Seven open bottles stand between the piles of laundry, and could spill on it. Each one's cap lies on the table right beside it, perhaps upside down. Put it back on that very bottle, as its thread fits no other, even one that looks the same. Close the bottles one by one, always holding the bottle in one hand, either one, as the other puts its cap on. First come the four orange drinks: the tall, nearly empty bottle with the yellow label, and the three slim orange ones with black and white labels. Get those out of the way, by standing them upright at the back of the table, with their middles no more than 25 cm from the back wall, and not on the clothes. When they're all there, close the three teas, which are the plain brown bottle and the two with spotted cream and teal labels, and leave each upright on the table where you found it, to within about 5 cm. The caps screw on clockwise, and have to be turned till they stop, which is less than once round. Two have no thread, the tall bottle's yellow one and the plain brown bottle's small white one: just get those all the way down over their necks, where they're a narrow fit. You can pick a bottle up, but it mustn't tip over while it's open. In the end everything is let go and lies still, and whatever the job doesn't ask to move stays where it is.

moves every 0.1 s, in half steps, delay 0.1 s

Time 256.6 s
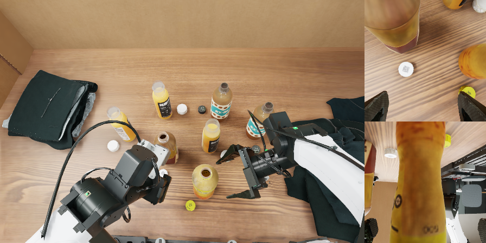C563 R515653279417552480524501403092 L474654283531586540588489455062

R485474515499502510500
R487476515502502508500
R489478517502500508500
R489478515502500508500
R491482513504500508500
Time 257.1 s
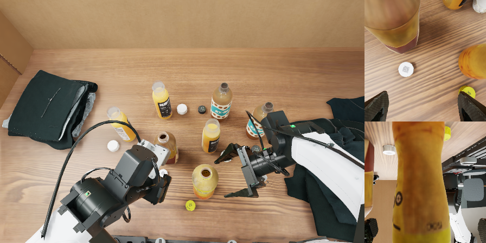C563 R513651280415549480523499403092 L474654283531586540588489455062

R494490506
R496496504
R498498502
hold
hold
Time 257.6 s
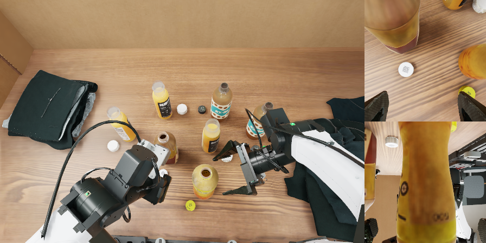C563 R513650280414547480523499403092 L474654283531586540588489455062

hold
R486508501
R470516500
R457524490
R455532474486504497500
R462534468482504495500
R470528470482506493500
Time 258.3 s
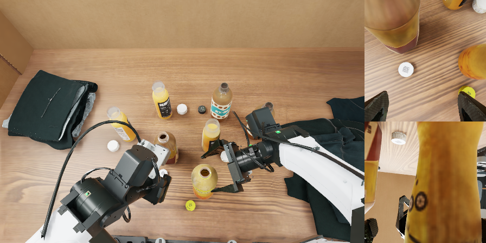C563 R503654282414547480525506403092 L474654283531586540588489455062

R487520477486506493500
R501516480488506493500
R509514485492506494492
R509512489498504494492
R509510489498502496492
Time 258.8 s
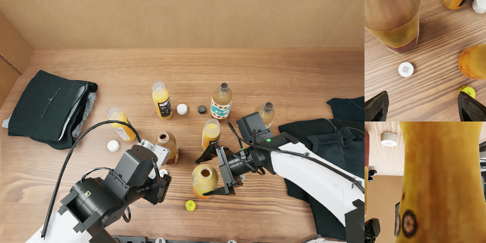C563 R500655280414546479524499403085 L474654283531586540588489455062

R509510489
R508510492500502496494
R506508496
R504504500502502498469
R502502502502502498470
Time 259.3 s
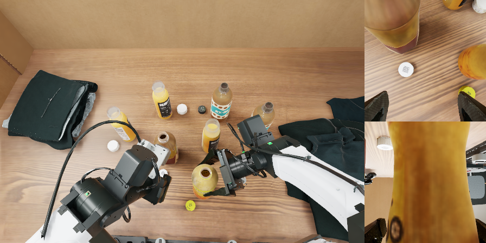C563 R501656279414547479523499403065 L474654283531586540588489455062

R502502500500500498483
R500502502500500498484
R500480502500500500484
R502460502
R516442507502504500490
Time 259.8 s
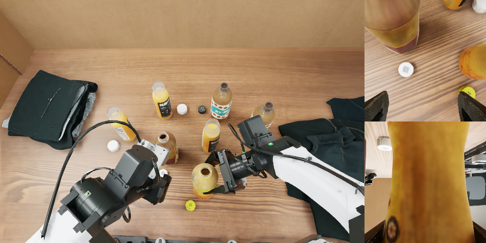C563 R502656277416549478523495403064 L474654283531586540588489454062

R527428519508504504490
R551430515515506509490
R568440504519506511490
R583456481521504511490 L508504492502510506500
R588466469525500513490 L513508483505522510500
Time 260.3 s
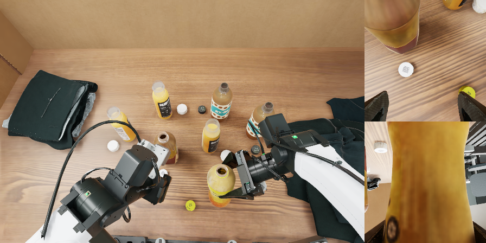C563 R515647273416550481514486402064 L475654283531586540588489453062

R574488470529498512490 L532528466495534518500
R563510473531494510490 L544548456485538527500
R537530482526492507490 L557568445474538533500
R518538491520492507490 L561578441466532538500
R506540498512494505490 L557576445470526536500
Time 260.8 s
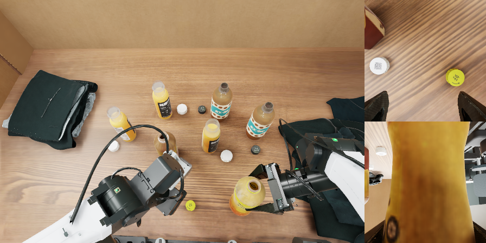C563 R527649267414549486514496401064 L486664274524595521573496432062

R502536502504498506490 L549572449474520531500
R500532504 L532558462483514525500
R498530502 L521546473489510519500
R498518502 L509526485495504510500
R498506502 L504514492496500506500
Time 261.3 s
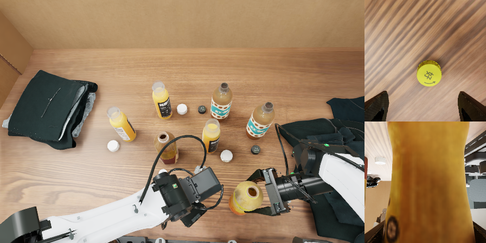C563 R527656267414549486515499401064 L493675267509599508563500423062

R500506500 L500508496
R500506500 L500508496
R500506500 L498508494
R500506500 L498508494
R502506498 L498506496
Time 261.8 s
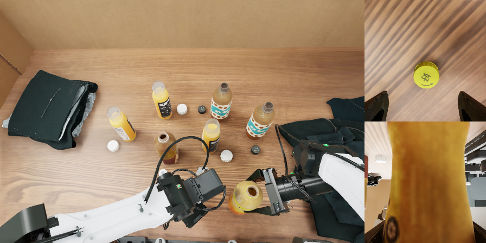C563 R527656267413547487514499401064 L493675266509599507563500423062

R502506498 L498504498
R502506498
R502506498
R502506498
R502506496
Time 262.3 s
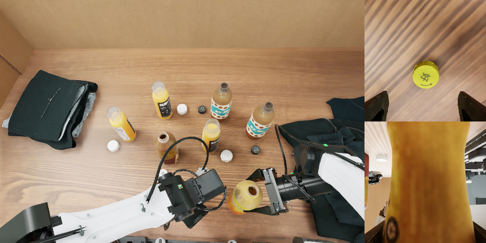C563 R527656267412546487514499401064 L493676266508599507564500423062

R502506496
R502506496 L502514500
R504506498 L506526502
R502504498 L504538500
R502504498 L496546498
R502504498 L486546495
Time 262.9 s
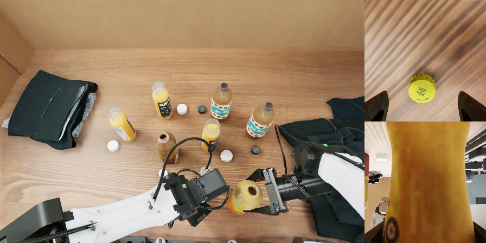C563 R527656267412546487514499401064 L497679268511599508564499423062

R502504498 L477546491496498506500
R502504498 L477534491498498506493
R502504498 L477522491498498506493
R502504498 L479516491498500506487
R502504498 L479514491498500506490
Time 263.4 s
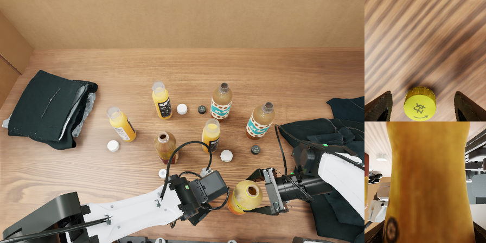C563 R527656267412546487514499401064 L497683268511599508565499424053

R502504498 L479514491498500506488
R502504498 L479514491498500506492
R502504498 L484512493498500504489
R502504498 L492506496498500502492
R502504498 L496502500500500500489
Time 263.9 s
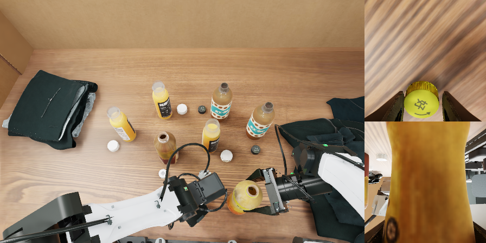C563 R527656267412546487514499401064 L495685267509599507564500424034

R502504498 L498500500500500500493
R502504498 L498502500500500500492
R502504498 L498502500500500500493
R502504498 L496482498500500500493
R502504498 L494462496
